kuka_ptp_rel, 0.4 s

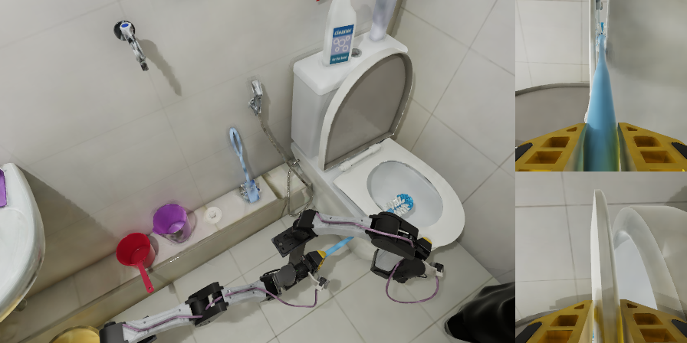R joints -145 147 56 81 -66 78, -273 -723 238, 19 -98 -7, -6 6 -100, 16. L joints -101 193 155 39 -11 85, -104 -385 202, 1 -100 1, -8 -1 -100, 20. Camera -320 -23 1368, 48 -26 -84, -53 -85 -5

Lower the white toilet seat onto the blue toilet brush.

R: PTP_REL {A1 0.04, A2 -0.44, A3 -0.03, A4 -3.50, A5 0.81, A6 -2.63}
R: GRIP(26.3)
L: GRIP(0.0)
